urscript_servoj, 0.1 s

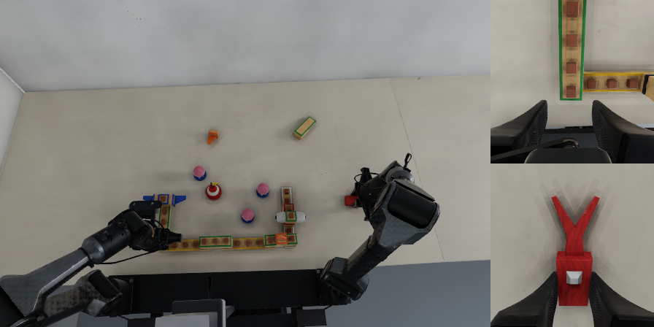R joints -34 109 -49 15 40 51, 245 -427 17, 2 16 -99, -99 12 0, 31. L joints -45 71 -31 2 53 -42, 127 187 104, 4 0 -100, -4 -100 0, 46. Camera -40 -48 1013, 40 -3 -92, -5 -100 1
servoj([-0.5864, 1.9009, -0.8602, 0.2585, 0.7035, 0.8966]) # right
rq_move(177) # right
servoj([-0.7829, 1.2321, -0.5375, 0.0428, 0.9299, -0.7394]) # left
rq_move(138) # left

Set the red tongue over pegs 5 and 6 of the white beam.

rq_move(255) # right
servoj([-0.7862, 1.2267, -0.5437, 0.0408, 0.9387, -0.7384]) # left
rq_move(137) # left
